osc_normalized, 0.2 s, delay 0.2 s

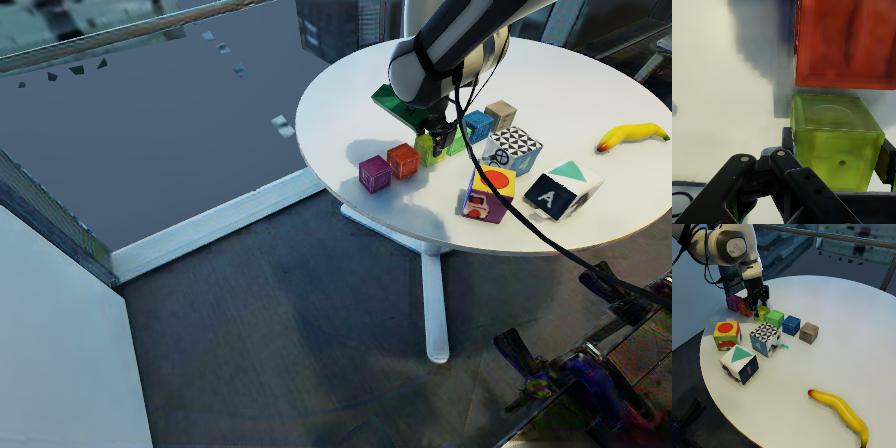R 690 -60 37, -1 -17 -99, 100 0 -1, 56. Camera 250 416 526, 57 -28 -78, -50 -86 -6

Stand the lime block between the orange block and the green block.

[-0.001, 0.000, 0.229, 0.000, 0.000, 0.000, -1.00]
